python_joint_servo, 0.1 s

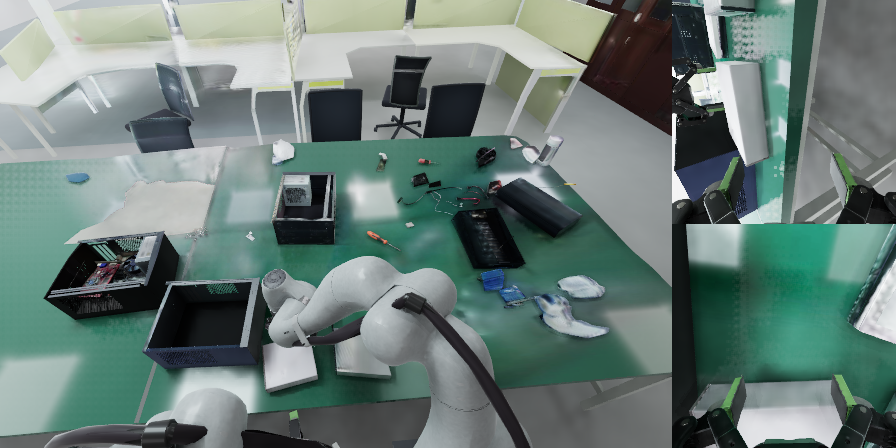R joints 18 31 26 -117 -22 143 49, 429 97 42, 0 0 -100, 16 -99 0, 88. L joints -94 19 -5 -160 70 118 -88, 140 72 26, 86 14 -50, -49 -8 -87, 88. Camera -45 -58 1095, 69 -3 -73, -7 -100 -2
right.servo_j([0.316, 0.541, 0.448, -2.044, -0.380, 2.494, 0.864])
right.gripper.move(0.088)
left.servo_j([-1.649, 0.326, -0.088, -2.789, 1.225, 2.059, -1.529])
left.gripper.move(0.088)

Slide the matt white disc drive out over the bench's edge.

right.servo_j([0.338, 0.588, 0.424, -2.030, -0.404, 2.523, 0.879])
